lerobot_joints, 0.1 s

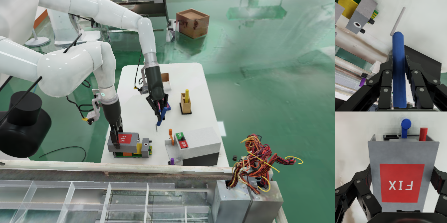R joints 103 -81 -92 81 -107 -83 -18, 357 -68 80, 3 1 -100, -4 100 0, 80. L joints -95 71 71 -33 68 61 144, 532 47 124, 21 -61 -77, 73 62 -29, 18. Camera 623 -801 876, -5 77 -64, 100 6 -1
{"right_j1.pos": 102.6, "right_j2.pos": -80.9, "right_j3.pos": -92.4, "right_j4.pos": 81.0, "right_j5.pos": -106.9, "right_j6.pos": -83.2, "right_j7.pos": -18.1, "right_grip.pos": 80, "left_j1.pos": -95.3, "left_j2.pos": 71.1, "left_j3.pos": 71.2, "left_j4.pos": -32.7, "left_j5.pos": 68.0, "left_j6.pos": 61.2, "left_j7.pos": 144.1, "left_grip.pos": 18}

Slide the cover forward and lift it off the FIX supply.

{"right_j1.pos": 105.2, "right_j2.pos": -76.4, "right_j3.pos": -94.9, "right_j4.pos": 81.3, "right_j5.pos": -103.8, "right_j6.pos": -80.4, "right_j7.pos": -21.5, "right_grip.pos": 69, "left_j1.pos": -95.1, "left_j2.pos": 71.4, "left_j3.pos": 69.7, "left_j4.pos": -27.6, "left_j5.pos": 67.0, "left_j6.pos": 61.9, "left_j7.pos": 148.4, "left_grip.pos": 0}
